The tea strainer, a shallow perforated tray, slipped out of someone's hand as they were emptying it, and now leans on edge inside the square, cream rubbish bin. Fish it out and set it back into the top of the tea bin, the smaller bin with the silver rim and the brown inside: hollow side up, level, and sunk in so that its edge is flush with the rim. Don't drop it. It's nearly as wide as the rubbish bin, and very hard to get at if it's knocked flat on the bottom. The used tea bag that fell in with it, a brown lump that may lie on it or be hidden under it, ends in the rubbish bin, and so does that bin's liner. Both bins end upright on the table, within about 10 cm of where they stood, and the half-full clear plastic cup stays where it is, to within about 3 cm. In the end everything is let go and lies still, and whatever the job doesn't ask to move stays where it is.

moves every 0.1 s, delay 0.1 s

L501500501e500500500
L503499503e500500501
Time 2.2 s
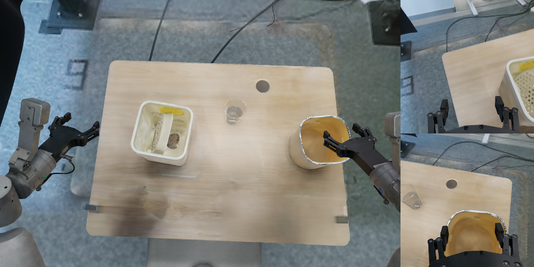C573 R589662297479559578597500526071e584654174 L430662304523558578596501472070e432656183

L508497507502500500500e499500503
L512496510e499500503
L515495512503500500500e499500505
L518494514503500500500e498499506
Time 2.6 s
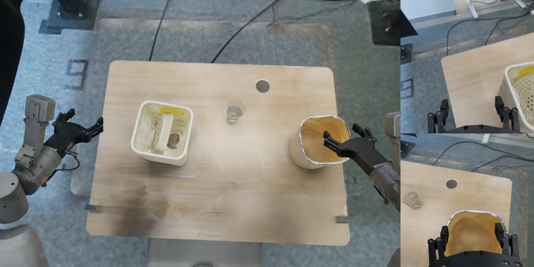C573 R589662297479559578597500526071e584654174 L434661307522556580596501472070e432656184

L521494515503500501500e498499507
L524494515503500501500e498499509
L527494515503500500500e498499509
L529495514503500500500e497499510
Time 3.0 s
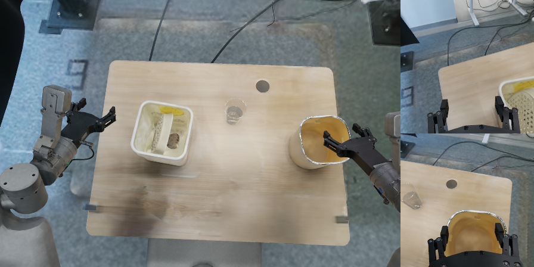C573 R589662297479559578597500526071e584654174 L443658314521552583596503473070e431656187

L531496513e497498510
L532498511502499500500e497498511
L532500509e498498511
L533503506500499501500e498498511
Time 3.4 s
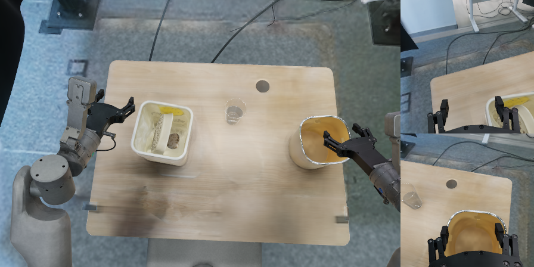C573 R589662297479559578597500526071e584654174 L455657318520550585597503475070e430655191

L532503504499499502500e497497513
L531506501498499503500e497497513
L529509498497499503500e497497512
L528512495497499504500e497497511
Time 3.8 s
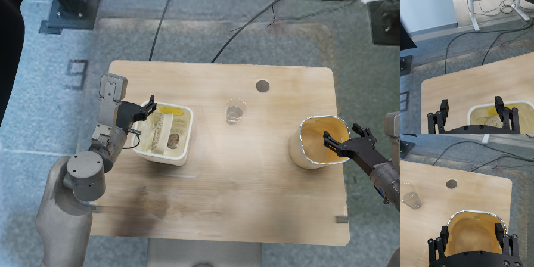C573 R589662297479559578597500526071e584654174 L467659319516552584597505478070e430654195

L525513492497498505500e497497510
L522514490496499505500e497497510
L520514488496499506500e497496510
L516515487496499507500e497496510
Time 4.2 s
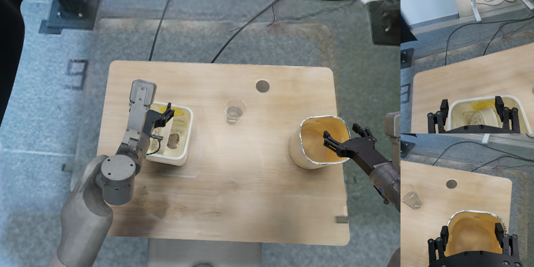C573 R589662297479559578597500526071e584654174 L476665315509558581598511481070e429653199

L514516486495499507500e497497509
L510515486496499507500e498497508
L508514486496500507500e497497507
L506513486496500507500e497497507
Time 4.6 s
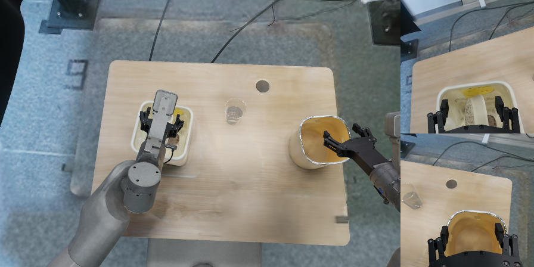C573 R589662297479559578597500526071e584654174 L480671309502563577597519482070e428652203

L504510488497499507500e498497507
L503509489498500506500e499498505
L502507492498500505500e498498503
L501506494499500504500e499499503
